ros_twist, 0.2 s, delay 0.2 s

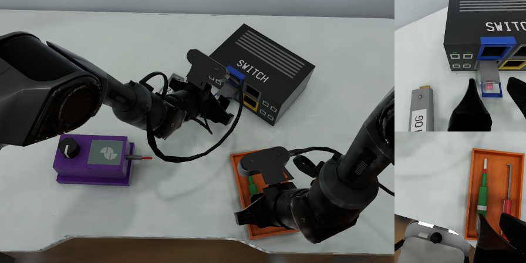R 203 -129 65, 35 13 -93, 27 -96 -3, 27. L 440 -49 61, 60 -49 -64, -63 -77 0, 48. Camera 1 0 707, 48 -1 -88, 0 -100 1

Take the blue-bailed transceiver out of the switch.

right_twist: {linear: {x: 0.000, y: 0.000, z: 0.000}, angular: {x: 0.00, y: 0.00, z: 0.00}}
right_gripper: {position: 0.028}
left_twist: {linear: {x: -0.001, y: 0.004, z: -0.001}, angular: {x: 0.00, y: 0.00, z: 0.00}}
left_gripper: {position: 0.048}
